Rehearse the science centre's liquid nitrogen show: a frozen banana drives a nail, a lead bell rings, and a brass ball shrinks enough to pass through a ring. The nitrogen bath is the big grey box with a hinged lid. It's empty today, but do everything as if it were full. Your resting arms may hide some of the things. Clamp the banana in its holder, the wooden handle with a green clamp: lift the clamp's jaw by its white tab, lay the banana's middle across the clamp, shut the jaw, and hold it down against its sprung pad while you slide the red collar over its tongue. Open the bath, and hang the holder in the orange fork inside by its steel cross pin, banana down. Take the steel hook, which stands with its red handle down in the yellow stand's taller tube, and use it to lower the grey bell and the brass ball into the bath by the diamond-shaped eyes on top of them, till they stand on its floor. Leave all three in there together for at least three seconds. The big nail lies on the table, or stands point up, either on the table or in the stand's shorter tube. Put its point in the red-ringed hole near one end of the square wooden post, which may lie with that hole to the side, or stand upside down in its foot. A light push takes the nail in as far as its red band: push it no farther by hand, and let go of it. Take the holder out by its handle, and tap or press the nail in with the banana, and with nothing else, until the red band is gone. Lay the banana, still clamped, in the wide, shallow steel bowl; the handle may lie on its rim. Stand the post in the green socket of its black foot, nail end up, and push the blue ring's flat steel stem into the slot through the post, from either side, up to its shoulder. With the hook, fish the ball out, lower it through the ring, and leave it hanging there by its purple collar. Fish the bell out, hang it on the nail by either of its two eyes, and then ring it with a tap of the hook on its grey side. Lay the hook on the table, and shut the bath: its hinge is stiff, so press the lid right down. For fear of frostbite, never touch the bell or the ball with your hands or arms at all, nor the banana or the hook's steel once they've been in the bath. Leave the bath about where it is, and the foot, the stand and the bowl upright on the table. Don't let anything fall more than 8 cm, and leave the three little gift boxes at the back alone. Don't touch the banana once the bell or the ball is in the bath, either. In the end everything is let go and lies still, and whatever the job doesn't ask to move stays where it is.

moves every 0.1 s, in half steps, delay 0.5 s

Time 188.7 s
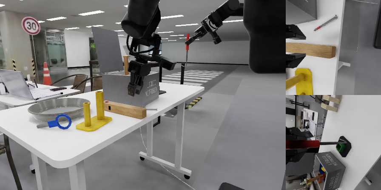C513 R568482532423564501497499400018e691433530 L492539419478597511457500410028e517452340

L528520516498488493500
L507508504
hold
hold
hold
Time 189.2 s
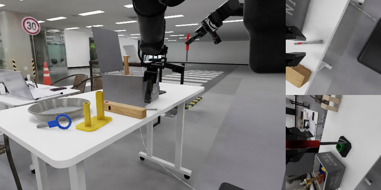C513 R568482532423564501497499400018e691433530 L508550431490600502488500401027e513459351

L500508500
L499512502
L500516503
L500518503
L499518502
L499516502
L500514500
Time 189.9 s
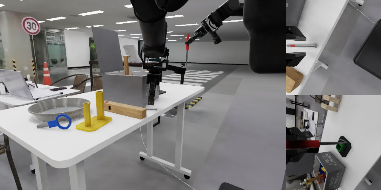C513 R568482532423564501497499400018e691433530 L508552432491600501489500401027e512461353

L501514498
L500516500
L502518501
L500518500
L501518498
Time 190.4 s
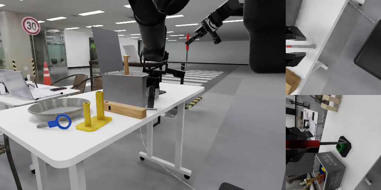C513 R568482532423564501497499400018e691433530 L508555432491600501489500401027e512463355

L501518498
L501514498
L500500500
L500500500
L500498500
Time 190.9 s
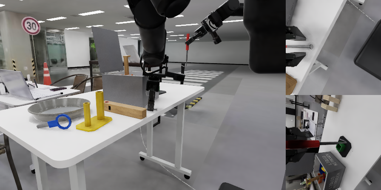C513 R568482532423564501497499400018e691433530 L508559432490600502489500401027e512464355

hold
hold
L501498498500500500473
L500496497500500500473
L500498497500500500484
L500500500500500500495
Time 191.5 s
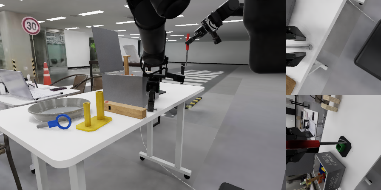C513 R568482532423564501497499400018e691433530 L508559432491600501489500401027e512464356

L502500501500500500495
L500500500500500500495
L501472498
L503446500
L498406506511490496495
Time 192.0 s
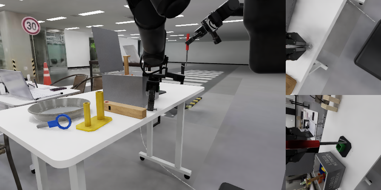C513 R568482532423564501497499400018e691433530 L508558432491600501489500401006e513462353

L498380506519480492495
L491366505529470490495
L491366508536466488495
L475390505540460486495
L464412506541458485495
L450448500541454482495
L443470503541454482495
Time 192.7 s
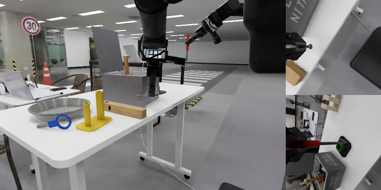C513 R568482532423564501497499400018e691433530 L509535432497599511503511401006e515456344

L436490496539454481495
L434498498539454481495
L437504495538454479495
L440506494538456479495
L440506494538456479495
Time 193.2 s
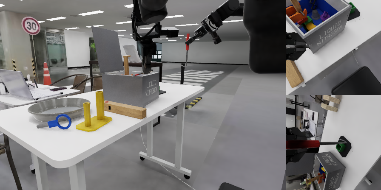C513 R568482532423564501497499400018e691433530 L499515434500586551547545424006e525448328

L443508494538456479495
L444508495538456479495
L445508494538456479495
L449508496538456479495
L449510496538456479495
